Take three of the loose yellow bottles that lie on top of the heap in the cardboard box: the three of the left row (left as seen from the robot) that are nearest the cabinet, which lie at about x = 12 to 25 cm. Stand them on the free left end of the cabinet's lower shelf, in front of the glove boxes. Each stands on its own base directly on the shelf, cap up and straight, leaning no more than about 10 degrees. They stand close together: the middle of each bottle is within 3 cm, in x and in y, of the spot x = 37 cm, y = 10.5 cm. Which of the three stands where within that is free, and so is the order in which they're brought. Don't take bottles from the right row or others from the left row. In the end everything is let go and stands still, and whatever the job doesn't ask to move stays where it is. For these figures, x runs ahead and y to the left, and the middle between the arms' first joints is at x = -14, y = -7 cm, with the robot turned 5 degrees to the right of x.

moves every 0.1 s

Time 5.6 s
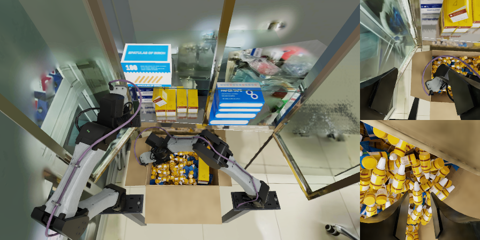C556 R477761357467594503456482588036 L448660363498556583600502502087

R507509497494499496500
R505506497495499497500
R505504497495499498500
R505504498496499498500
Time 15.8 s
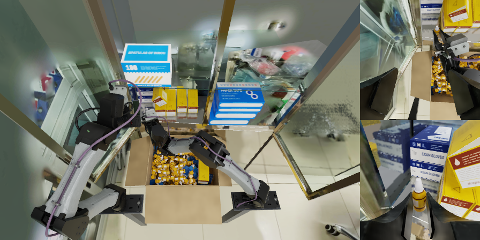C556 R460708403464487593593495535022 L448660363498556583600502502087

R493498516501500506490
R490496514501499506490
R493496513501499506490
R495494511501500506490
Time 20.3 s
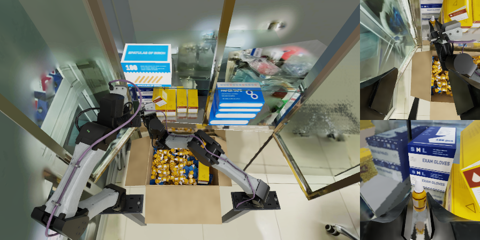C556 R455710413465485592594499535022 L448660363498556583600502502087

R496508507500500500490
R496506506
R496507506
R496508506
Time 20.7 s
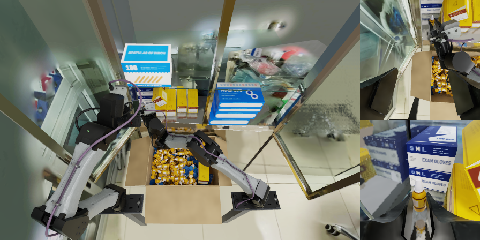C556 R455711415465483592594500535022 L448660363498556583600502502087

R496508506
R496510506
R496512507498500499490
R495513506
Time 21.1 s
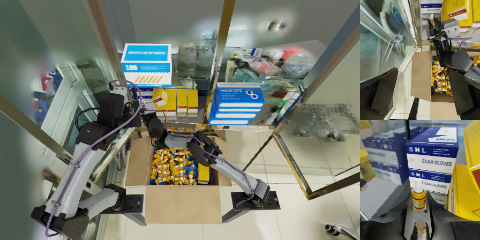C556 R454712416466482592594501535022 L448660363498556583600502502087

R495514506498500498490
R496515505497499497490
R496514505497499497490
R497515504497499497490
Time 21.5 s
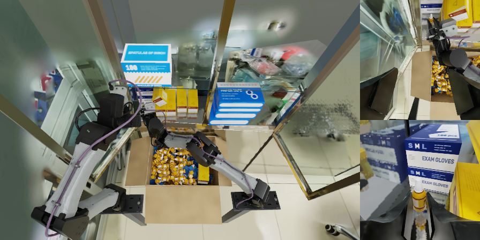C556 R454714418466482592594501535022 L448660363498556583600502502087

R497515503497500498490
R497515502497500498490
R497516501497500497490
R497516500497500497490
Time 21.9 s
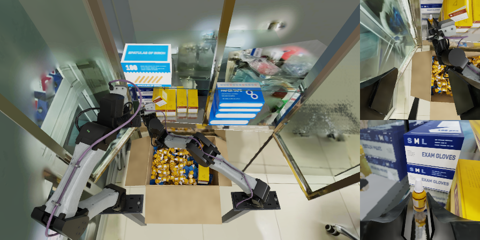C556 R454716418466483592594500535022 L448660363498556583600502502087

R498514500497500498490
R498514500497500498490
R498514500497500497490
R498513500497500497490
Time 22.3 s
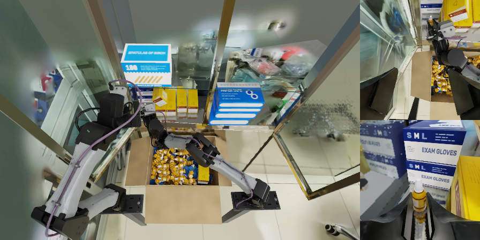C556 R454718418465484592594500535022 L448660363498556583600502502087

R498515500497500497490
R498517500497500497490
R498516500497500497490
R498516499497500497490
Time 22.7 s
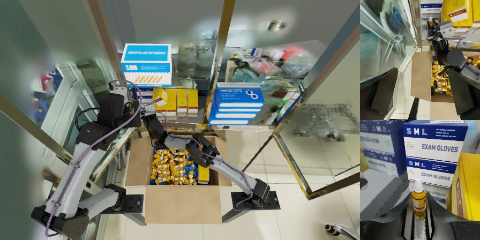C556 R454720418465484592594499535022 L448660363498556583600502502087

R499519499496500497490
R499520499496500496490
R499522499496500496490
R499525499496500496490
R499526499496500496490
R500500500500500500490
hold
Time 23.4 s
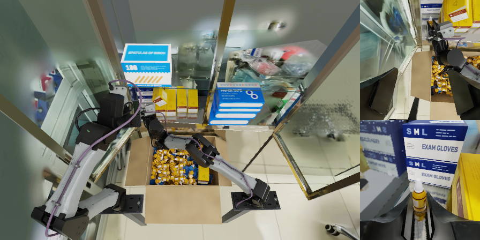C556 R454720418465484592594500535022 L448660363498556583600502502087

hold
hold
R500502500500500500514
R500502500500500500512
R500501500500500500510
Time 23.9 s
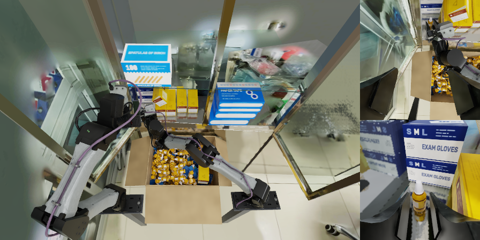C556 R454719418465483592594500535033 L448660363498556583600502502087

hold
hold
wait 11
R498483491501499503500
R497464481503499506500
